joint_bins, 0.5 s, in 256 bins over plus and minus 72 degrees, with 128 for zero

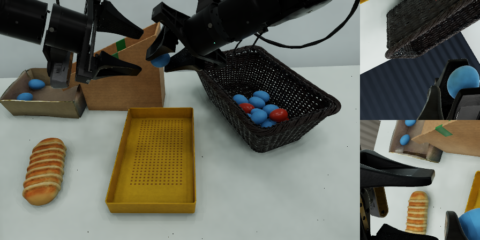R joints 26 123 -78 88 31 -54, 427 51 202, 32 73 -60, 25 -68 -69, 33. L joints -4 118 -70 -82 58 -21, 423 96 217, 26 -84 -47, 88 1 47, 64. Camera 29 13 416, 75 2 -66, 1 -100 -2

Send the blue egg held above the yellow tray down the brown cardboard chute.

130 128 126 129 130 123 57 127 129 128 126 127 129 164
